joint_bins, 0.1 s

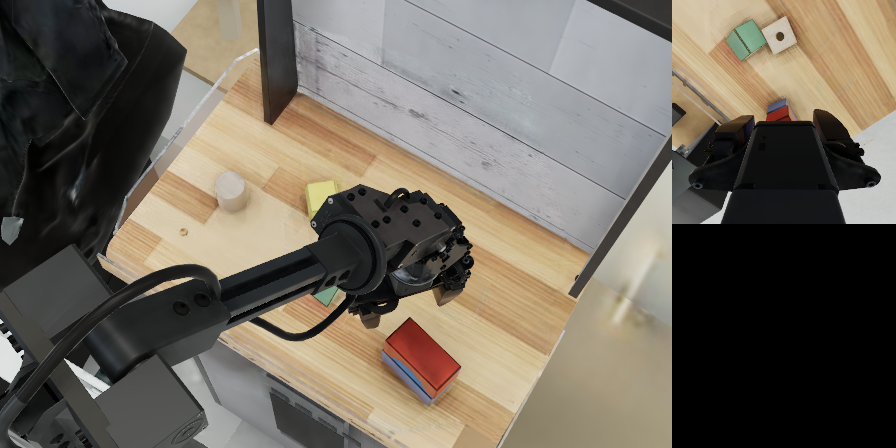R joints -20 4 33 2 53 -69, 252 -88 92, 0 0 -100, 74 -67 0, 51. Camera -1 -171 855, 34 20 -92, 51 -86 0

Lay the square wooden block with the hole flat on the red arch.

138 133 125 128 124 169 253
